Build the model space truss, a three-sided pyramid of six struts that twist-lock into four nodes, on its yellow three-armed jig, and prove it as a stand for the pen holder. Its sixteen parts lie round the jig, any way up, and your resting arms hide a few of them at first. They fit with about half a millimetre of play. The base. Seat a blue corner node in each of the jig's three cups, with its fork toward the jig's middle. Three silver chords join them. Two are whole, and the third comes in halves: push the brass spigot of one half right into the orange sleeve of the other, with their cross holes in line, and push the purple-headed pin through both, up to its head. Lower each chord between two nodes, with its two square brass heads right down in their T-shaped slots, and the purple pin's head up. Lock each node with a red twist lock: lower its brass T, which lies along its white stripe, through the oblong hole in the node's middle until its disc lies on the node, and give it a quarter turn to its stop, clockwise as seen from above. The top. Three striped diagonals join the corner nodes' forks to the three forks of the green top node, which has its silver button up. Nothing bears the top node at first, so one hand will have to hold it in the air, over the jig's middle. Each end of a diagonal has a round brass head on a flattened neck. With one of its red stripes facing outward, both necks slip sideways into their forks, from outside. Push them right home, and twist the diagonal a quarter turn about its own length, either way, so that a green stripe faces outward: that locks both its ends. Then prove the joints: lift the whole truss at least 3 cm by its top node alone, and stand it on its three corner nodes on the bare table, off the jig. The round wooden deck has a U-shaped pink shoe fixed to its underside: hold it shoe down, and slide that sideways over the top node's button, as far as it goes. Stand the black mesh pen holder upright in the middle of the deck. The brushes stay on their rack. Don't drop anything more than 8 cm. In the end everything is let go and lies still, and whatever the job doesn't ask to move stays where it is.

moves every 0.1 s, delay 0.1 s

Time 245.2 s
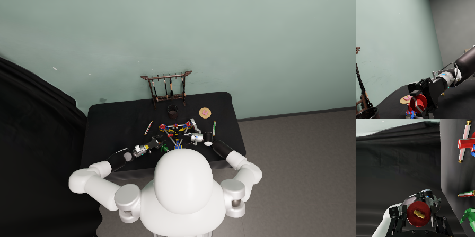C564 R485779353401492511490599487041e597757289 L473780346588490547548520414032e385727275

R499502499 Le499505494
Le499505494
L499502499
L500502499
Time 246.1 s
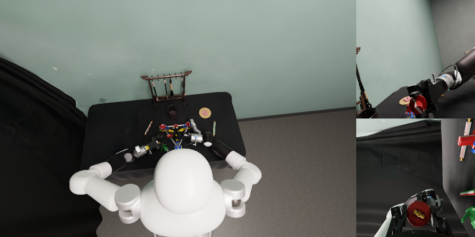C564 R484780353401492511490599487041e597757289 L474780347588490547548521415032e385729274

L514497507503500500500
L510498505
L508499505
L507499504e502507497
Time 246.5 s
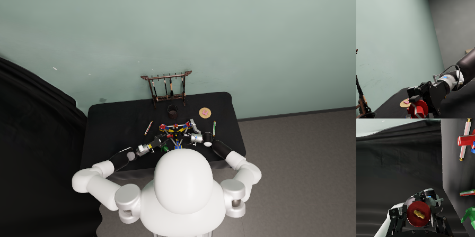C564 R484780353401492511490599487041e597757289 L479780349588489546548523415032e387731276

L507498504e501507496
L506499503
L508499502
L507499503
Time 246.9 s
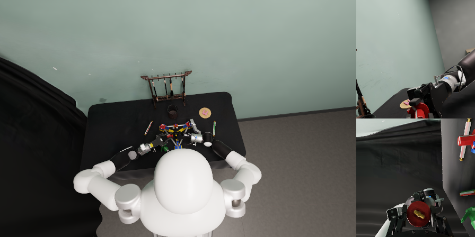C564 R484780353401492511490599487041e597757289 L482780351588490547548523415032e387732276

L505498502
L502498501
hold
hold
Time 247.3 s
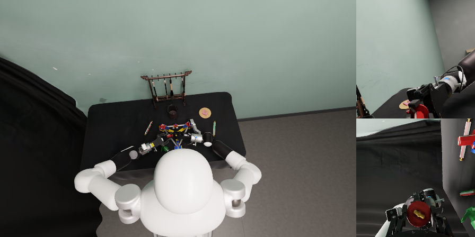C564 R484780353401492511490599487041e597757289 L482779351588489547548523415032e388733276

hold
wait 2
L500500501500500500468
L500500501500500500468
L500500500500500500481
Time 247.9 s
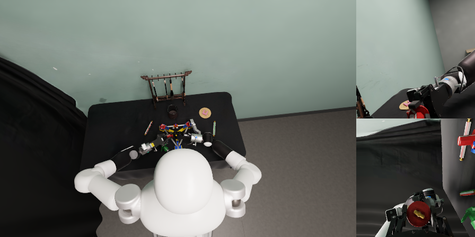C564 R484780353401492511490599487041e597757289 L482779351588489547548523415017e388733276

L500500500500500500483
L500500500500500500483
L500500500500500500483
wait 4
R500499500500501500514
R500499500500501500511
R500500499500500500509
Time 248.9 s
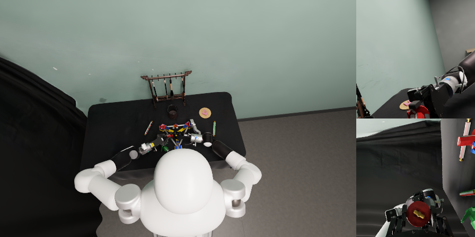C564 R484780353401492512490599487050e597757289 L482779351588489547548523415017e388733276

R500499500
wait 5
R515501497
R530502494
R532505494
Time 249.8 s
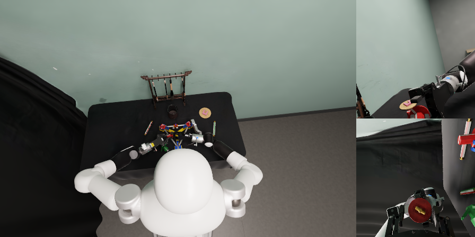C564 R490780352401492512490599487051e600755288 L482779351588489547548523415017e388733276

R528503497506499493500
R529501500512498488500
R529496506514499486500 L503501498495498506490
R526496506513499486500 L506502496489495511490
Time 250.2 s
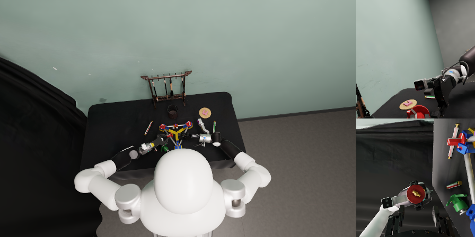C564 R503781352401506510507600503051e609749285 L484780351587498549548521415018e386730274

R524497505513498486500 L506498495488494512490
R524499506514498486500 L506499495487494512490
R524498506514499486500 L506500495488494511490
R524498506513499486500 L507502494488494511490e494491492
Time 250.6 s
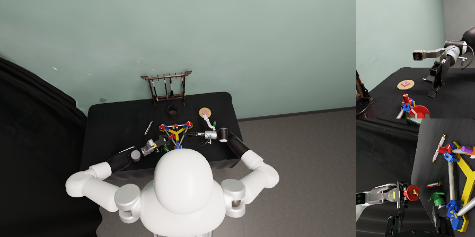C564 R511781354403522510524595520051e615742284 L486781349581520555553514416018e382724271

R524498506513498486500 L507505494487494512490
R524498506514498486500 L507504495488494511490
R524499506514499486500 L508504496488495511490
R524499505513499486500 L509505496488495512490
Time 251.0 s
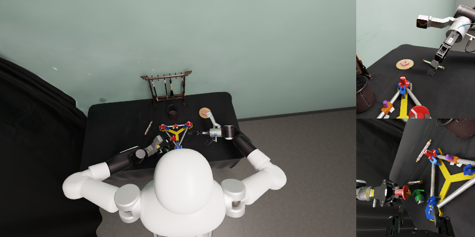C564 R522781357410541515544580541051e621734281 L488786347569548554559506420018e382722273

R524499505513499486500 L510505496489495512490
R524499506514499486500 L510505495489495511490
R524499505513498486500 L510506495488495511490
R524499505513498486500 L511506495488495511490
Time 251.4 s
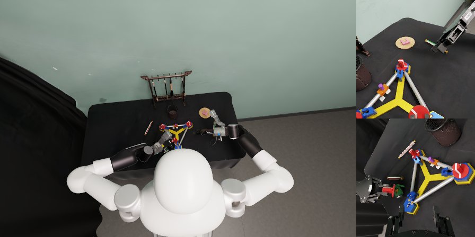C564 R531782359418554521555562555051e624729278 L490790344555567549565502424018e386723280

R524498506513499486500 L511505496489496511490
R524499505513499485500 L510506496489496512490
R524499505513498485500 L509507498488495512490
R524499504513498486500 L511507497488495512490
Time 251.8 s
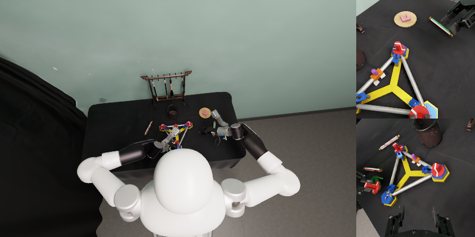C564 R542782362432565533565534568051e628723274 L494794341536586536572499430018e396725293

R522499504512499487500 L510507498489495511490e532507526
R519501502510499489500 L509505498491496509490e528503522
R514501502508499492500 L507504499493497507490
R512501501506499493500 L504506500496498505490
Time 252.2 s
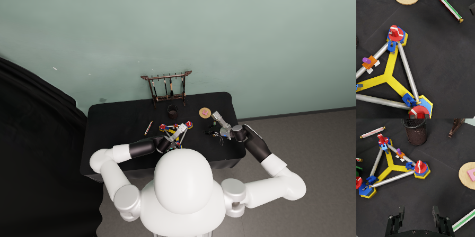C564 R550781364441569542568514572051e630719271 L497796340524593527576499435017e406727301

R509502500504499494500 L502509500497498504490
R508502500504499495500 L501510499497499503490
R507501500503500496500 L501508500497499503490
R507501500503500496500 L500508499497499503490e509492508
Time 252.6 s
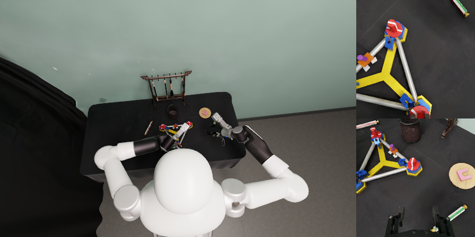C564 R553781365445570546568505573051e630718269 L498800340520595523577499436017e410726304

R506502500503499496500 L501508500498499503490e509491508
R506502500503499497500 L500507501498499503490
R503502499 L500504500
R502503498
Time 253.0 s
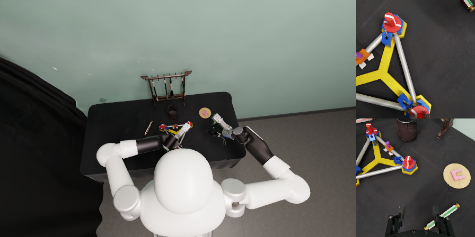C564 R555781365447570548567500574051e631717268 L498802340517596520578500437017e413725306

R500502499
R500502499
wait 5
L499502500
L499503500501500500490
L499505500
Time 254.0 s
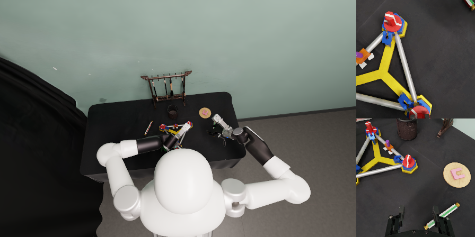C564 R555782365447570548567500574051e631717268 L498803340516596521577501437018e413725306

L500506498
L500506498
L500506499
L500504500
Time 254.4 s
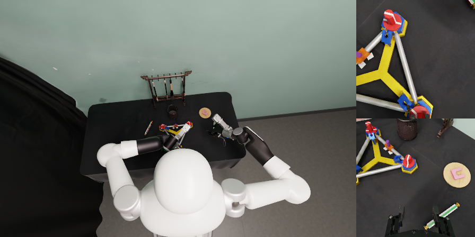C564 R555782365447570548567500574051e631717268 L498804340517596521577501437018e413726306

Le499496501
hold
hold
hold
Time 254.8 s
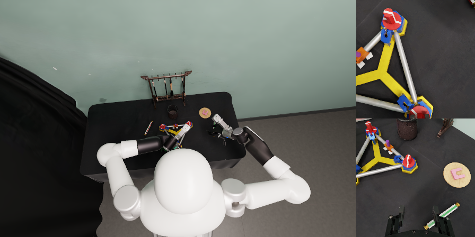C564 R555782365447570548567500574051e631717268 L498805340517596521577501437018e413725306

hold
L500501500
L500503499
L500505499
L500506499
L500503499
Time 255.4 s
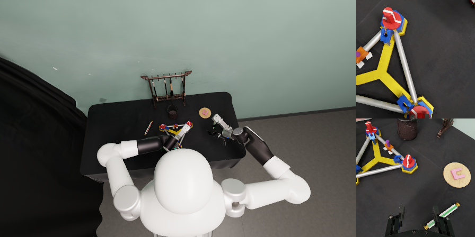C564 R555782365447570548567500574051e631717268 L498806340517596521578501437018e413726306

hold
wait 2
L500501499500508500490
L500500499500515500490
L499500499499517500490
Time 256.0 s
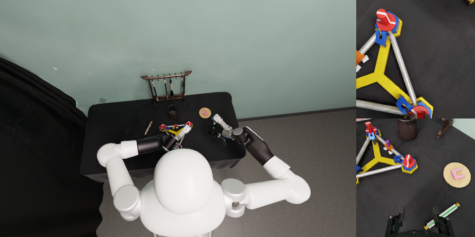C564 R555782365447570548567500574051e631717268 L498806340519596520570501428018e413725306

L499500499499517500490
L499500499500517500490e499480505
L499500499500517500490e501473508
L498500499500518501490
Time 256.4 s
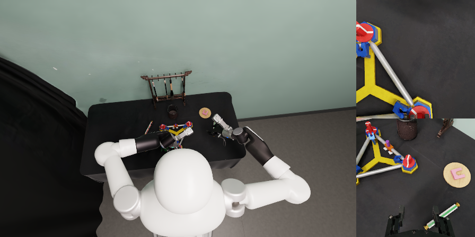C564 R555782365447570548567500574051e631717268 L498806339525596513546500411018e412719308

L499500500500518501490
L499500500500517501490
L499500499500517501490e509470508
L499500499500518501490e511470508
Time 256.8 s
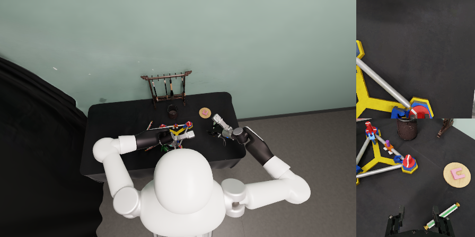C564 R555782365447570548567500574051e631717268 L498806339527596507525500403018e414711310

L498500500500519501490
L498500499500518500490
L498500499500517501490
L499500499500517501490
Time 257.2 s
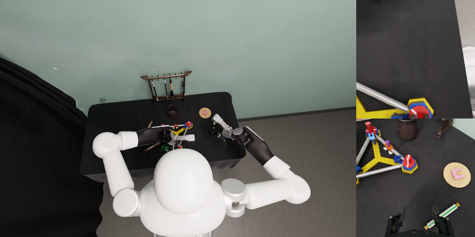C564 R555782365447570548567500574051e631717268 L498806339528596499494501400018e418702312

L499500499500518501490
L499500499500518501490
L499500499500517501490
L499500499500517500490
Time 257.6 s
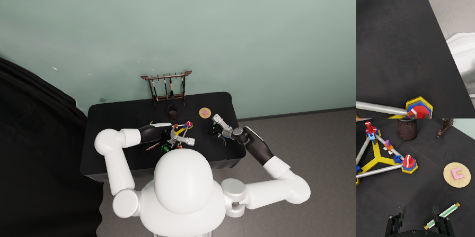C564 R555782365447570548567500574051e631717268 L498806339526596493471501404018e422698314

L499500499500518500490
L499500499500518501490
L499501499500518501490
L499501499500518501490e506504502
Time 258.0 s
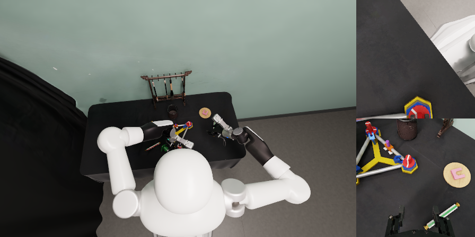C564 R555782365447570548567500574051e631717268 L498806338523596486443501418018e426697315

L499500499500517501490e505506502
L500500499499509500490
hold
hold
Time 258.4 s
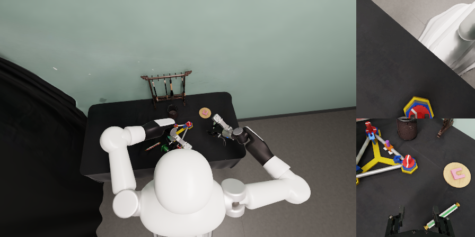C564 R555782365447570548567500574051e631717268 L498806338521596483434501425018e428697316

hold
hold
R488500496501493498518 L500501499500500500514
R476500493503486496518 L500500499500500500508
R472498493504485497512 L498486501500500500506
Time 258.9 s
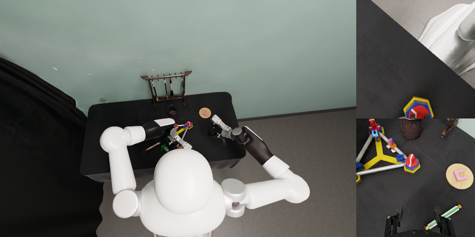C564 R549782362444571543557495582068e630719270 L497806338520596482434500425025e427696315

R475498494503487498500 L495470504
R480498495503489498500 L496467508
R478498495503487497500 L487477510501491496500
R473498493504484497500 L478484511501483493500
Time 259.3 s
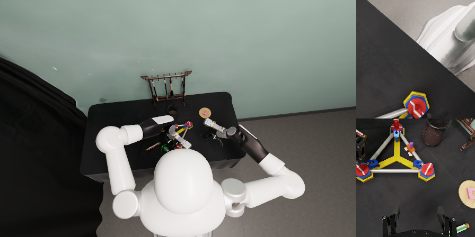C564 R540782359440572535539489591069e628722275 L494796340525596484441502420025e420692312

R470497493504484497500 L471489512501481493500
R471498493504484496500 L472492510500481493500
R471498494504483496500 L472493509500481493500e459508477
R471498493504483497500 L472493510501481493500e460510475
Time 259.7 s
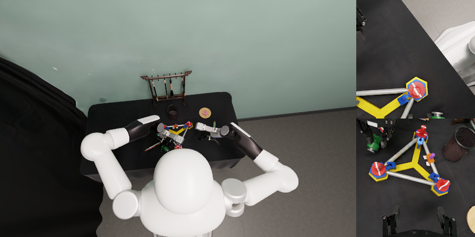C564 R529782355437574525518483597069e624725282 L483793343536593492462507408025e406692304

R471498494504484497500 L474493510501481492500
R471498493504484496500 L473494509500481492500
R470498493504483496500 L472494510500481493500
R471498493504483496500 L473494510500481493500
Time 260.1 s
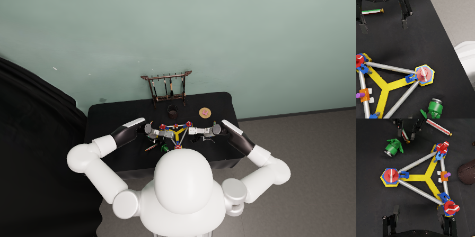C564 R516782351437577512490476597069e617727292 L471790347547588506492510401025e392696292

R471499494504483496500 L473493510501481493500
R471499494504483497500 L472493509501481493500
R471501493504483497500 L472493509500481493500
R471504493504484496500 L472494510500481493500
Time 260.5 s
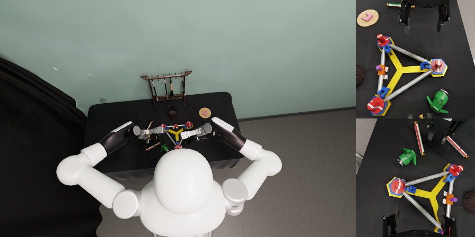C564 R504783347439579501465472589069e609729301 L460788351552583520521510403025e383698280

R471506493504484496500e474505523 L473494510501481493500
R471508493504483496500 L472494509501481493500
R470513493504483496500 L472493509500481493500
R471517493504483496500 L472493510500481493500
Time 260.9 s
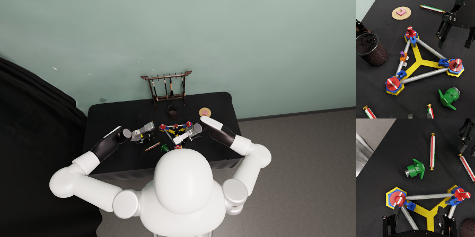C564 R492788343445583492442469575069e597730309 L449785355553577535547507412025e378701269

R473520493504484496500 L474494509501483494500
R478520494503487496500 L478496507501486495500
R483517495502490497500e478495513 L482496505500488495500
R491509498501495499500e489492508 L490497503500493497500
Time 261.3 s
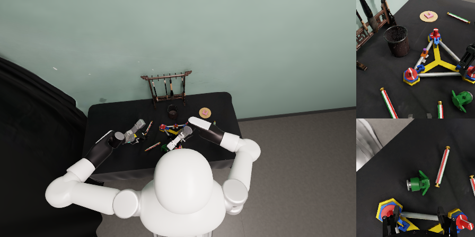C564 R484796340450586486429469563069e588731314 L441784357551573545563503423025e376702262

R494506501501496499500 L492497503501495498500
R492508500501495498500 L492497504501494498500
R491509499502495498500 L491498503500494498500
R493507499501496499500 L493498502500495499500
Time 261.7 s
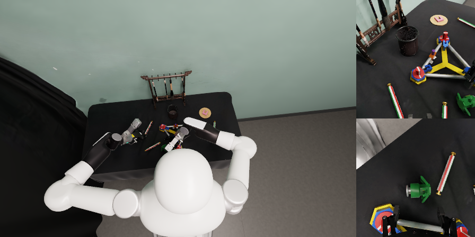C564 R481799339453587484424469557069e583730317 L438783358549572549569502428025e376703260

R495505500501497499500 L493498503500496499500
R496505500501497499500e493492505 L495498502500497498500
R496505500501497499500e493491505 L493498503501496499500
R497504502501498499500 L492498503501496499500
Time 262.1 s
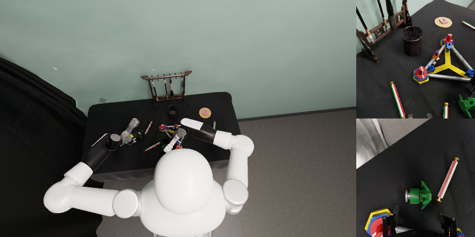C564 R479801339455587483421469553069e580729318 L435783358548571551572501431025e375703258

R496504501501498499500 L495498502500497499500
R498503501 L497498502
R500501501 L498499502
R501500502 L499499502
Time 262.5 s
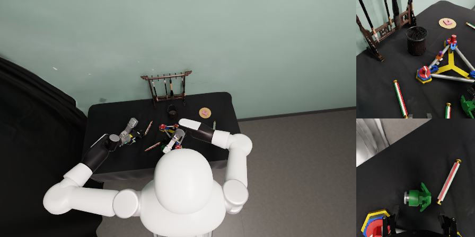C564 R478802338455588483420470552069e578728319 L435782358548571552573500432025e375703257

R501499502 L499499502
R501500502 L498499501
R501500502
R501500502
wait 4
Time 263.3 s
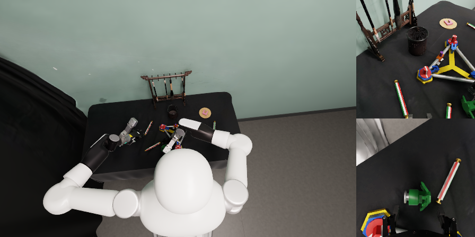C564 R478802339455588483420470552069e578729319 L435782359548571552574500433025e375703257

R496509499
R492516497
R491517494
R492514495
R494512496
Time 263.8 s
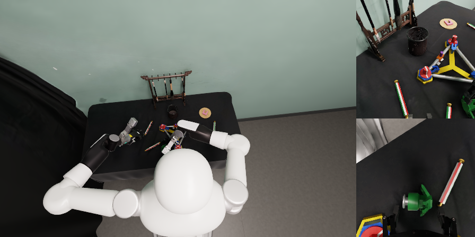C564 R475808338455588484420469552069e575731318 L435782359548571552574500433025e375703257

R495509496
R496507497
R495506497
R496507497
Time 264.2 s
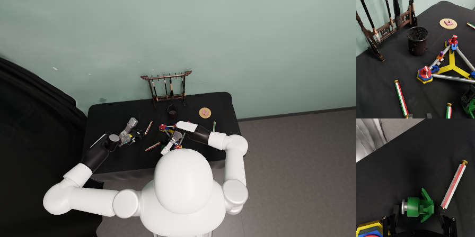C564 R474811338456588483420470552069e573732318 L435782359548571552574500433025e375703257

R496507497
R496507497
R497504497
R498502497
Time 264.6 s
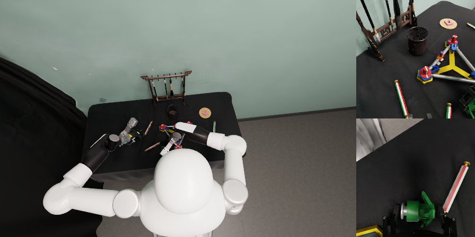C564 R473813337456588483420470552069e572733318 L435782359548571552574500433025e375703257

R499501498
R499501498
R499501498
R499501498
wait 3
R500500500500500500460 L507500498505502499523
R500500500500500500460 L514500497510505499523
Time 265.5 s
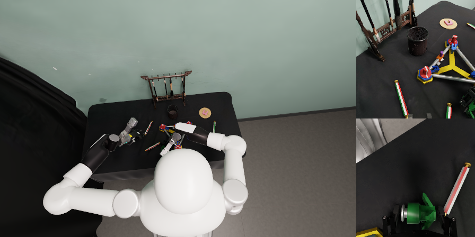C564 R473813337455588483420470552057e572734318 L436781360549567556572505431039e375703257

R500500500500500500460 L518505491509506499515
R500500500500500500460 L518505491509506498500
R500485501498501500460 L517505491508506498500
R501470501496503501490 L515506491507505499500
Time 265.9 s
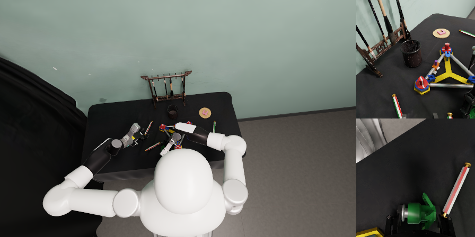C564 R473810336456588481421471554057e573733318 L442781358554558561567514427047e375704256

R500469504498503502490 L511504493505504499500
R504481506494506502490 L513504492506505499500
R506487506488510502490 L516504493509506499500
R509490509487513502490 L519506491509506498500
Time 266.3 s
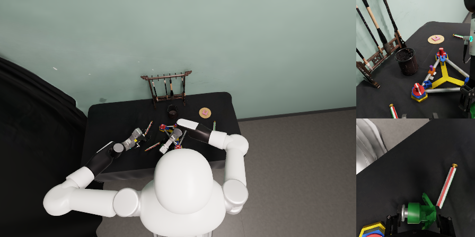C564 R474802337452585477426475563057e575731318 L447781357559550564562522425047e375705257

R508492508486513503490 L519505491509506498500
R508492508486513503490 L518506491509506499500
R509492508486513503490e508498499 L517506492509506499500
R509492508486512503490e508497499 L517506491509507499500
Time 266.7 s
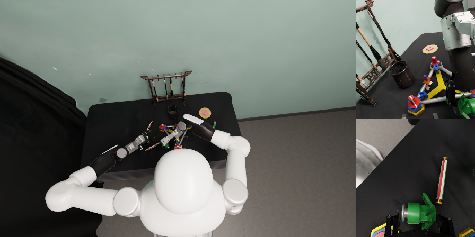C564 R476799339443576469440488579057e578733317 L454781355565539566556533424047e376707260

R510493511487512502490 L516506492509507499500
R508491509487513503490 L516506492509506499500
R508492507486513503490 L517506492509506499500
R509492507486512503490 L518506492509506499500
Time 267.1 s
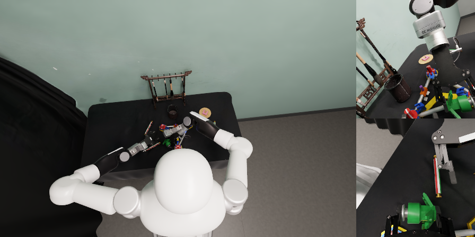C564 R479795343434567465458506590057e581733316 L462782353572526564549547426047e378710266

R508492508486512503490e508499497 L517506492509506499500
R508492508486513503490e509498497 L517506492509506499500e505514510
R510493509487512502490 L517505492509506499500e506515510
R510492509487512502490 L517504493509506498500
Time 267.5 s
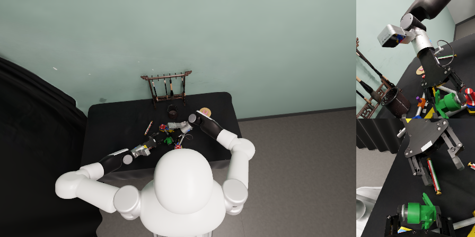C564 R482792345426557464473524593057e585735314 L468783350578515561543557430047e380714272

R509491508486513503490 L518504493509507499500
R508491508486513503490 L518504493509506499500
R508492508486512503490 L517503494510506498500
R507492507488511503490 L516504494509506499500
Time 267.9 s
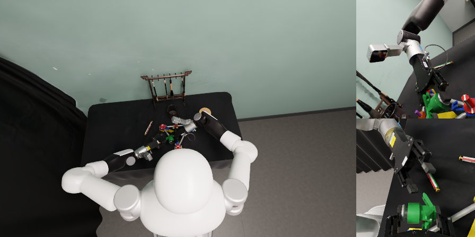C564 R485789347419548467487541590057e588736312 L474783348582506556539566436047e383718276

R507494507490510502490 L513504495507505499500
R506495505492508502490 L511503495505504499500
R503496502495504502490 L507503497502502500500
R503496502496503502490e504497499 L506502498503502499500
